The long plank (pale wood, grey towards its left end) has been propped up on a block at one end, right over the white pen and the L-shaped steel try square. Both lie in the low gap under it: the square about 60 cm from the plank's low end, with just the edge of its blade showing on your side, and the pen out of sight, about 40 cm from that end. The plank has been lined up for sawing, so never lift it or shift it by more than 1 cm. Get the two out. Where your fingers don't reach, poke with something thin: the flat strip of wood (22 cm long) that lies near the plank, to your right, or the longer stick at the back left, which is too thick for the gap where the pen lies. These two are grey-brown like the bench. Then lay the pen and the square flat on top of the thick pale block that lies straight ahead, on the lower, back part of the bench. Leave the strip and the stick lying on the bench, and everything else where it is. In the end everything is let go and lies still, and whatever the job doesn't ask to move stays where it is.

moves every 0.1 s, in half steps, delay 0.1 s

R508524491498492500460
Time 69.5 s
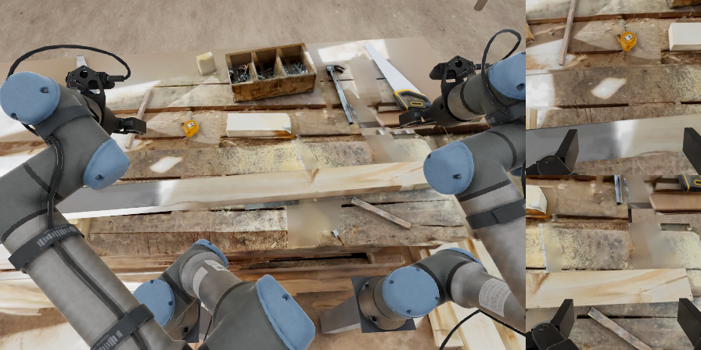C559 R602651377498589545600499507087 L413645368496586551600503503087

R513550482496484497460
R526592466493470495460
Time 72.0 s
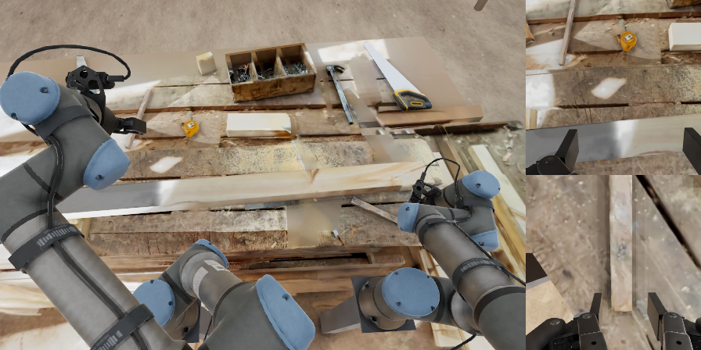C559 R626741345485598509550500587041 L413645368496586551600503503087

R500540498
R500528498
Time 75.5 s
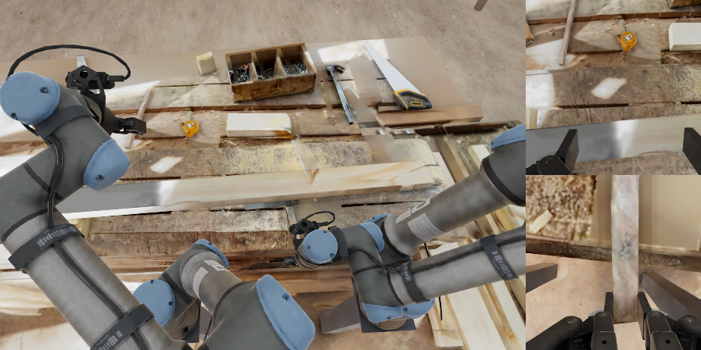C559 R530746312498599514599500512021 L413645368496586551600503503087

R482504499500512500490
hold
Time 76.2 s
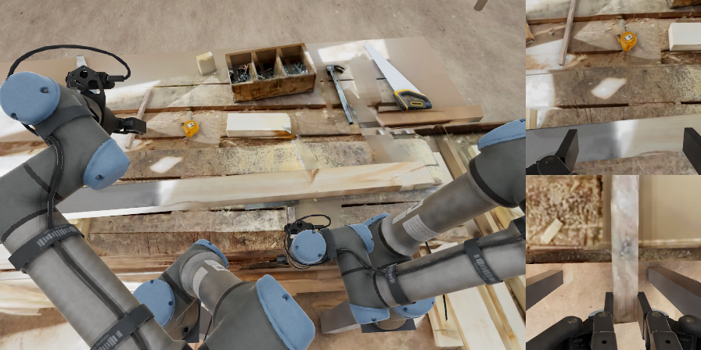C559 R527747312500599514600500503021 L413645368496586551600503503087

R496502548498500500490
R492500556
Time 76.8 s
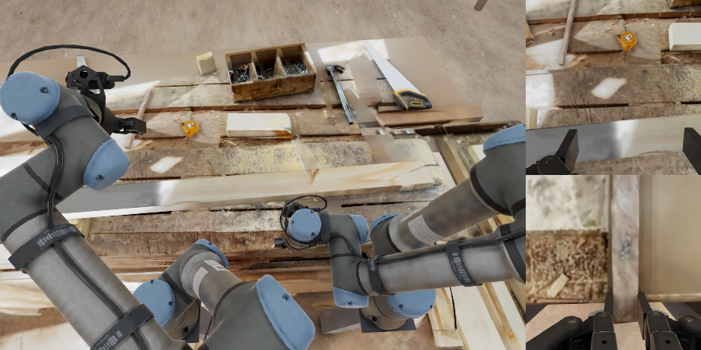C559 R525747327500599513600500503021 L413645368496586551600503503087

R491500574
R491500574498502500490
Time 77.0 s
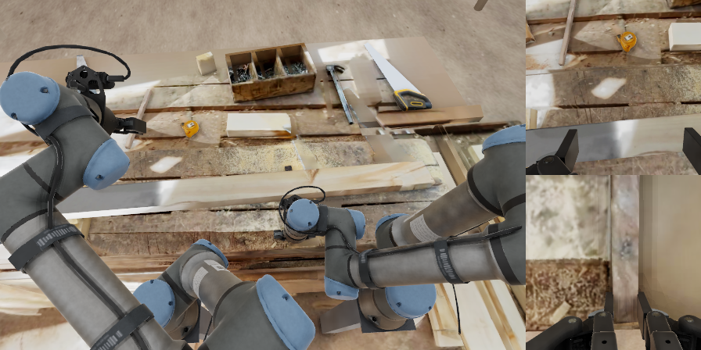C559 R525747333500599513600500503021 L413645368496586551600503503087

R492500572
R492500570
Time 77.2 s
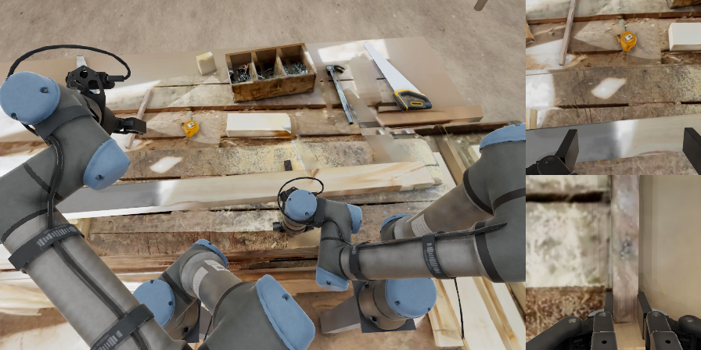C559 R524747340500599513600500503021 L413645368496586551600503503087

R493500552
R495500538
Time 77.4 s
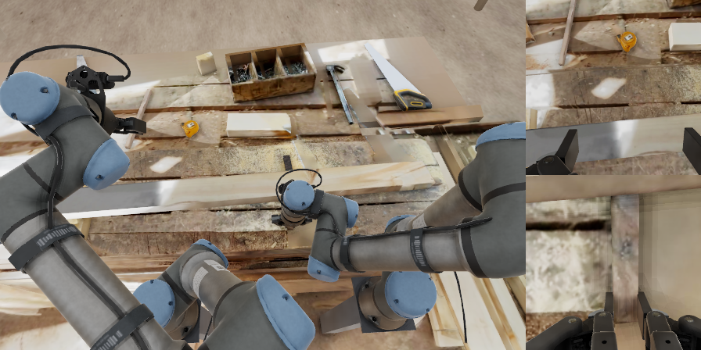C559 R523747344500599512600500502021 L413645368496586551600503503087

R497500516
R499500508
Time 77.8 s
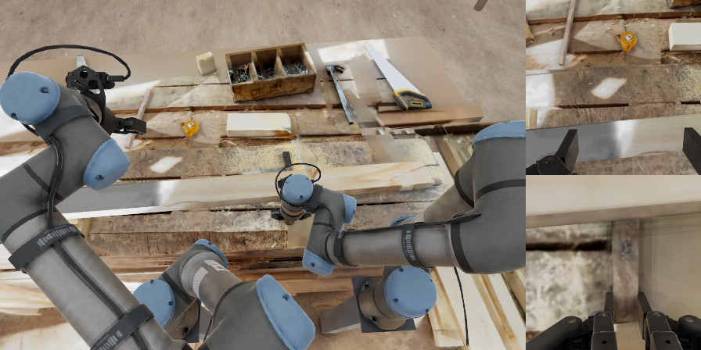C559 R523747349500599512600500502021 L413645368496586551600503503087

R501500472
R503500446
R511500400498502500490
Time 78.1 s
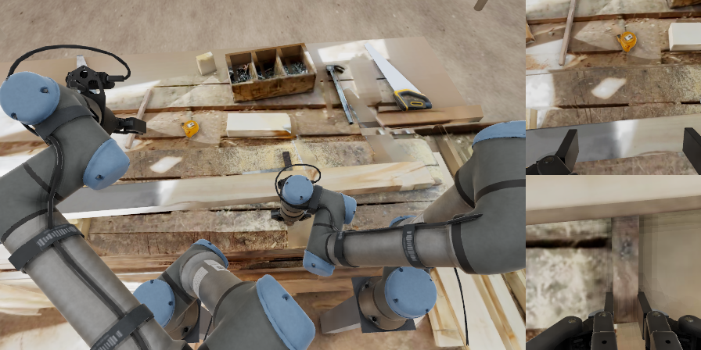C559 R523747347500599512600500502021 L413645368496586551600503503087

R519500379
R530500383498506500490 L523514510496500499464
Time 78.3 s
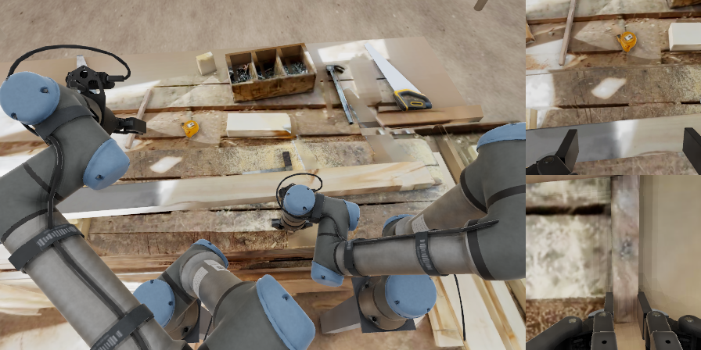C559 R523747341500599512600500502021 L413645368496586551600503503087

R536500407500506500490 L544530518494498499464
R555500451498508500490 L583556535488498498465
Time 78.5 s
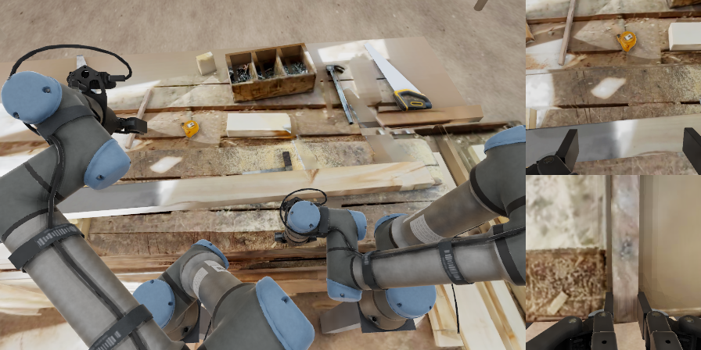C559 R526747327500599511600500500021 L415646369496586550600503503079

R569500476 L600570542484496497480
R591500502498504500490 L621580551482496497500
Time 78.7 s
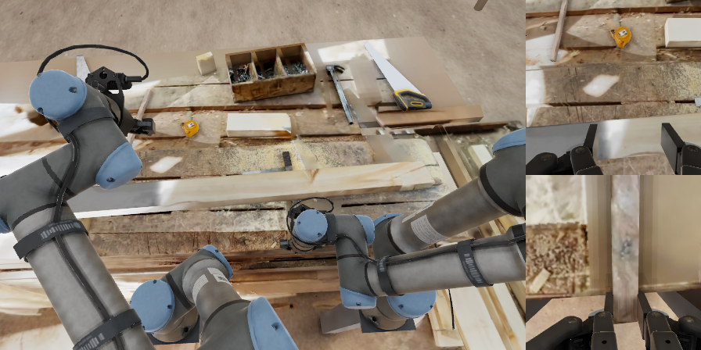C559 R531747323500599511600500498021 L423651372496588547600502504054

R598500507500504500490 L619582551482494497500
R596500511 L623582552482496497500
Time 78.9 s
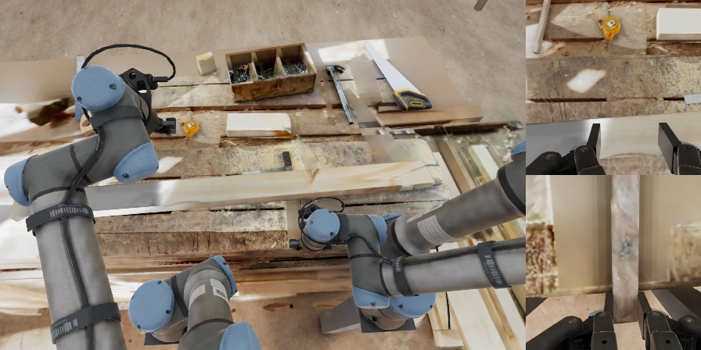C559 R539747323501599510600500497021 L433658376496591542600502505052

R583500510498504500490 L621582551480496499500
R553502523 L621582551482496499500
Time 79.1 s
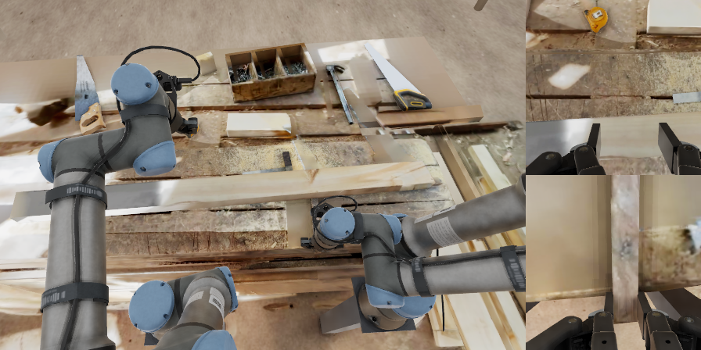C559 R548747324500599510600500496021 L444666381497593537600501506052

R528502535 L621580551482494499500
R506502548 L621580551482496497500
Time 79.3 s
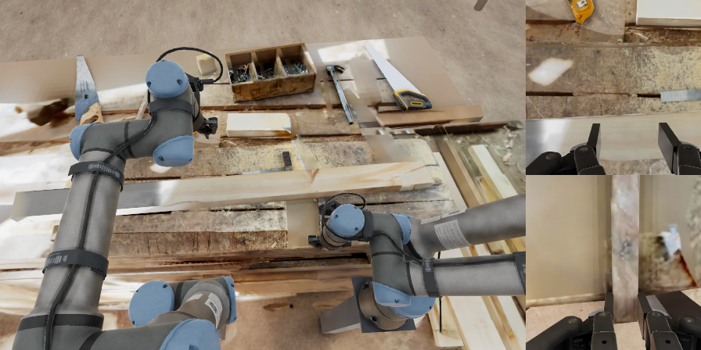C559 R552747325500600510600500495021 L452671384496595532600501507052

R497500552 L621580551482496497500
R492502556 L621580551482496497500
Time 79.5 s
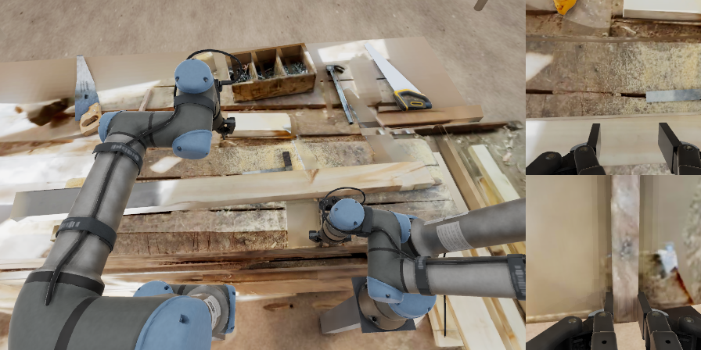C559 R553747330501600510600500495021 L466680390497597526600501509052

R492502556 L621580551482494497500
R486502554500506500490 L623580552482496497500
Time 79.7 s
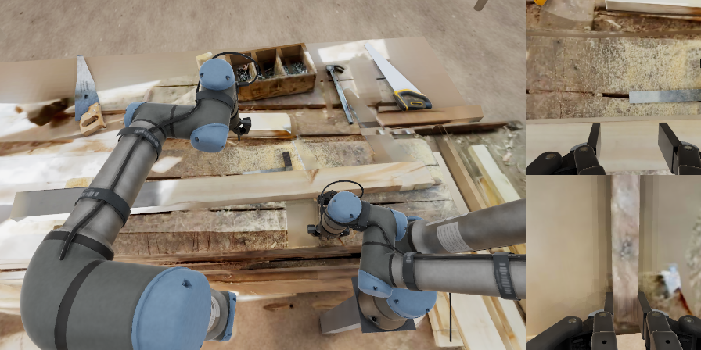C559 R552748334501600510600500495021 L474686393498598522600500510052

R482500556500510500490 L621582551482496499500
R476500557500514500490 L623582550482496499500
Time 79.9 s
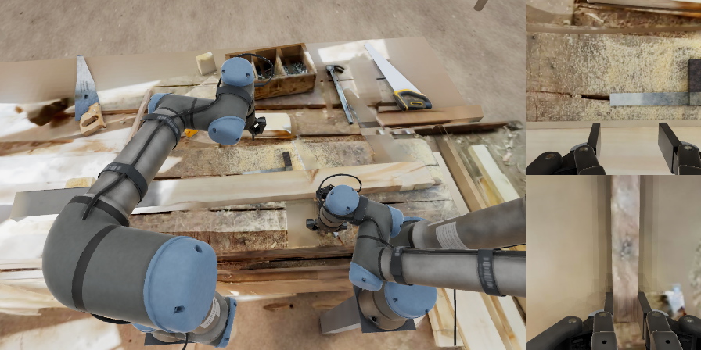C559 R551748340501600510600500493021 L488694399498599515599500512052

R476500559500514500490 L623582552482494497500
R472500556498516502490 L618590545482496497500
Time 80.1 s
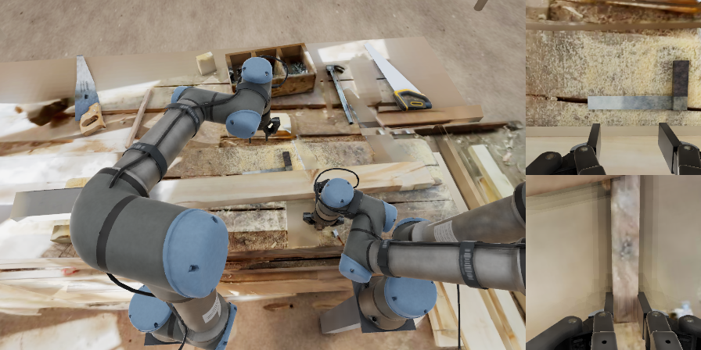C559 R549748344501600510599500490021 L496700403498599511599500513052

R472500556498516502490 L614596544484496497500
R472500556498518500490 L598610529490498498500
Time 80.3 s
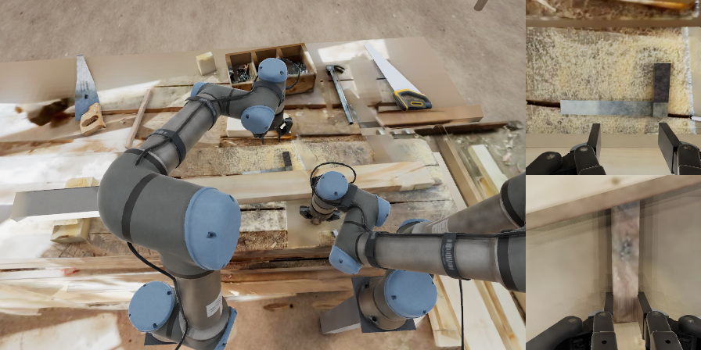C559 R546748351501600509599500484021 L509710409499600504599500515052

R472500556500518500490 L586620521494498499500
R478500545500516500490 L559608508
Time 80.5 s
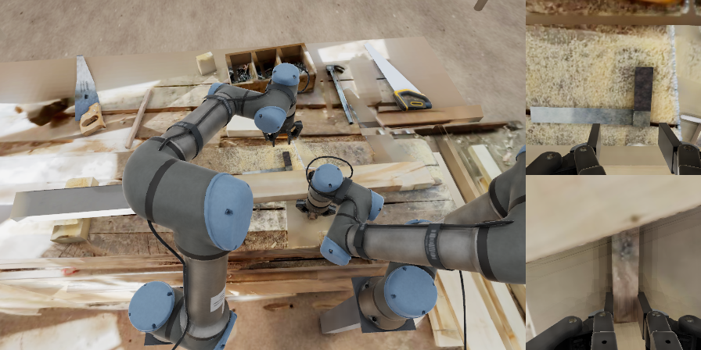C559 R544748356502600508598500479021 L518719411500600501599500516052

R486500534500510500490 L544590506
R493500517 L522548502
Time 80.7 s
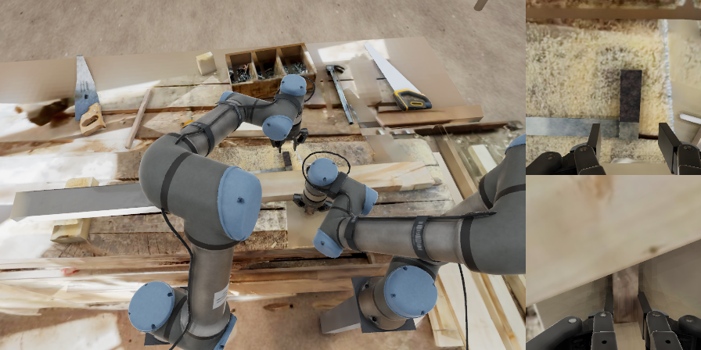C559 R542748360502600508597500474021 L523729412500600500599500516052

R499500508 L510524500
L502504498
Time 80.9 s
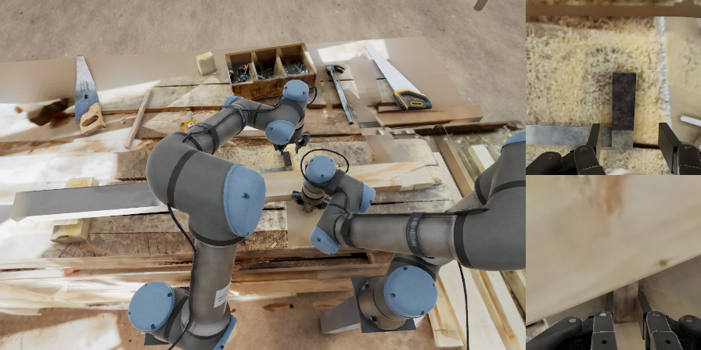C559 R541748361502600508596500473021 L525733413500600500599500516052

hold
hold
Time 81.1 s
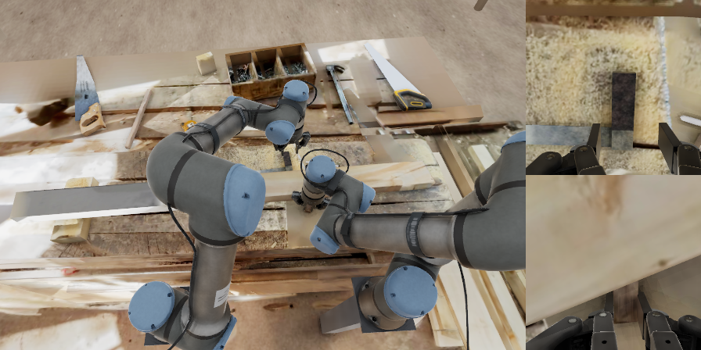C559 R541748361502600508596500473021 L525733413500600500599500516052

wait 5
R494500479 L496524497500502500500
R485500457500502500490 L493548495500506500500
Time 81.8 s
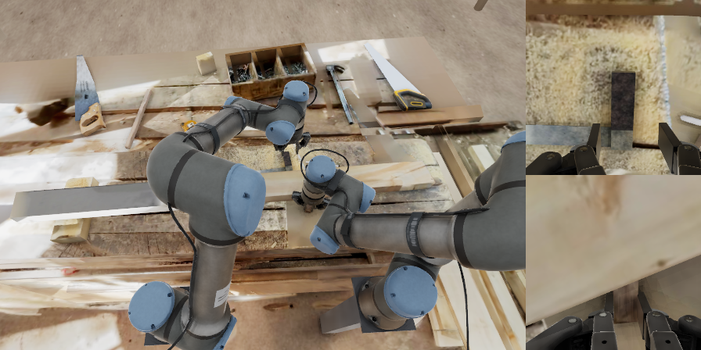C559 R541748361502600508596500473021 L525734412500600500599500516052

R479500433500504500490 L493568493
R476500429498506500490 L494570497
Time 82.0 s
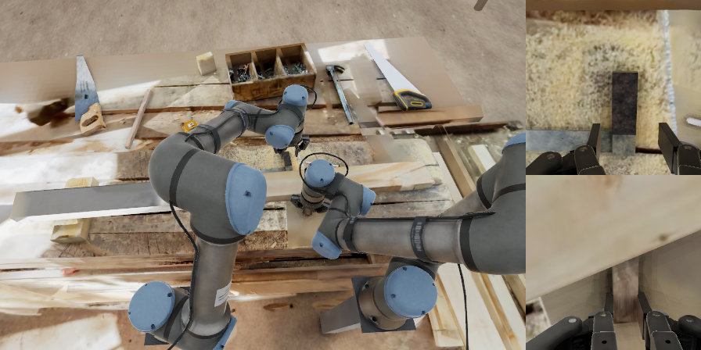C559 R540748356502600508596500472021 L525739412500600500599500514052

R460500424498520500490 L496552499
R444500423498532502490 L498534502
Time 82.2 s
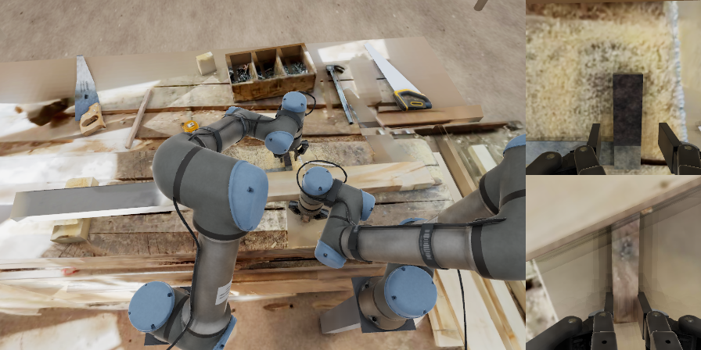C559 R537748350503600508595500470021 L525745411500600500599500513052

R429500427500548502490 L498512502500500500460
R426500434500552502490 L498506502500500500460
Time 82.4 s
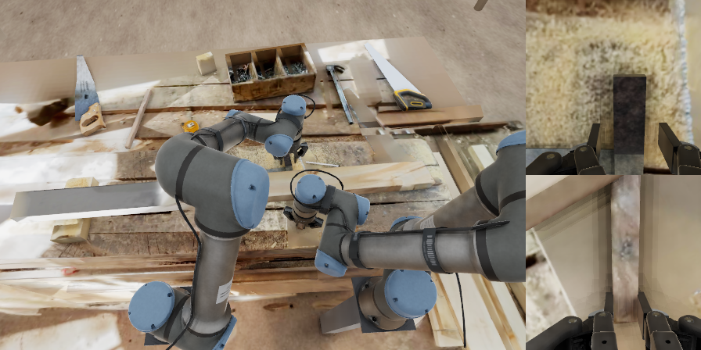C559 R532748343503600507591500459021 L525747411500600500599500513051

R431500455500558500490 L498500500500500500460
R439502475500560498490 L498500502500500500464
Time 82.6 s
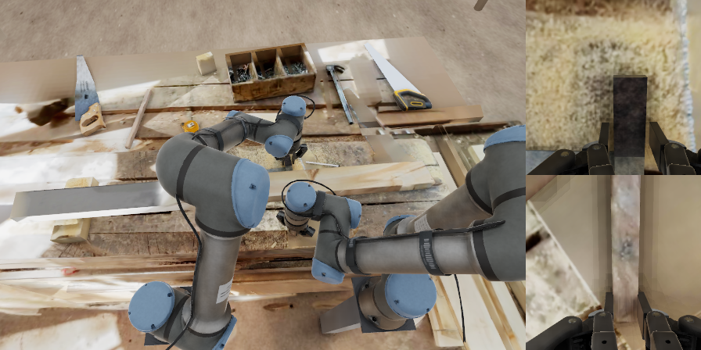C559 R525747338504600507583500444021 L525748411500600500599500513032

R455502492500554498490 L497474508500500500473
R464504498500548500490 L496450513500500500473
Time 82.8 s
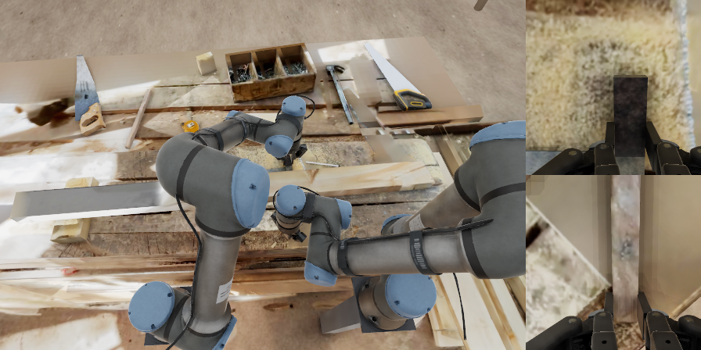C559 R520748336506600506571500430021 L524748411500600500599500513027

R482502499498526500520 L497428520500500500473
R492502501498512500520 L499424520
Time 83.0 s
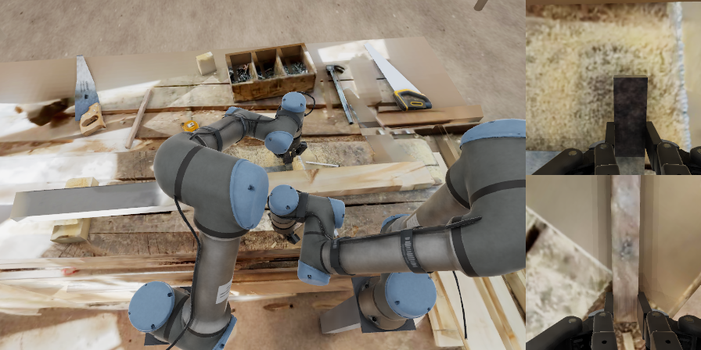C559 R517748336506600505561500421021 L524743412500600500599500513027

R500494500500500500520 L498450514
R500488500500500500513 L499474508
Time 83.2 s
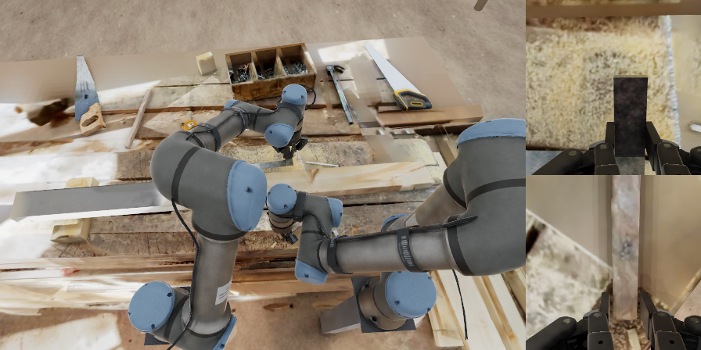C559 R517748336507600504559500419034 L524737414500600499599500513027

R506468503 L498496502
R513454508 L500496502
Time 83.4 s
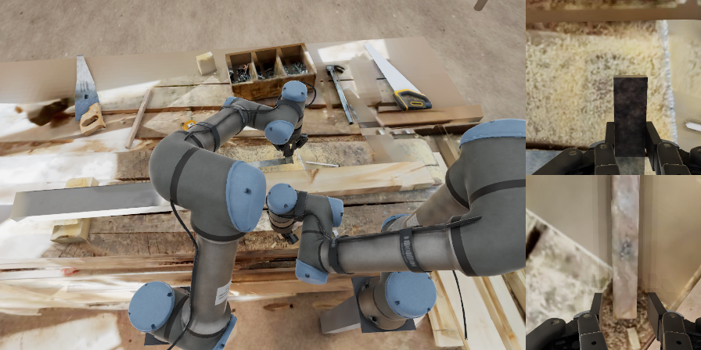C559 R517746336507600505559500419041 L524736414500600499599500513027

R522428516 L500496502
R527412519 L500496502
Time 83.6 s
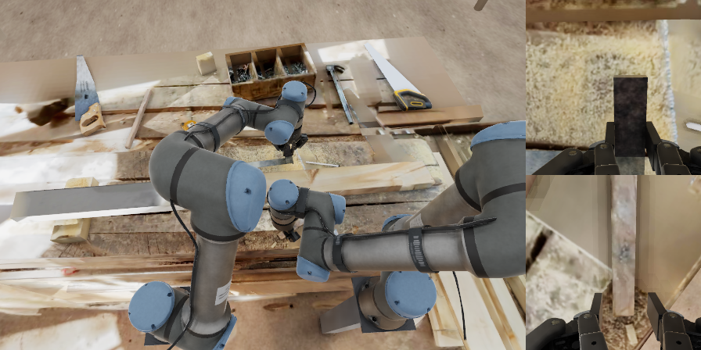C559 R518743337507600505559500419041 L524736414500600499599500513027

R523416518 L500496502
R518434515 L500496502
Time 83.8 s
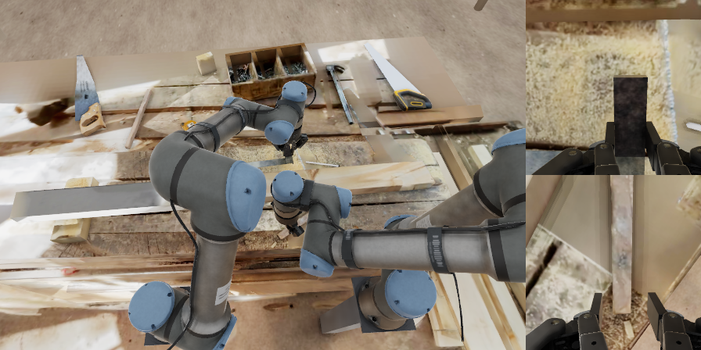C559 R521734339507600504559500419041 L524736414500600499599500513027

R509468508 L500496502
R504486503 L500496502
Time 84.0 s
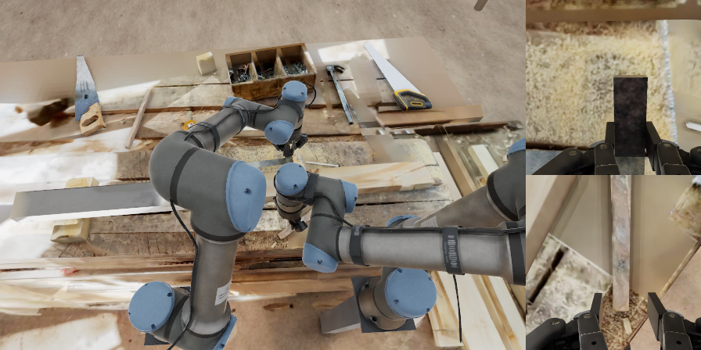C559 R522728340507600504559500419041 L524736414500600500599500513027

hold
hold
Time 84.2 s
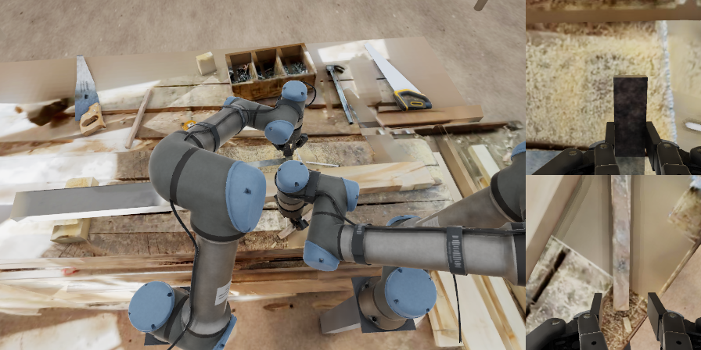C559 R522727340507600504559500419041 L524735414500600500599500513027

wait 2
R512500522500508500500 L494500525
R522498547500514502500 L489500551500504500490
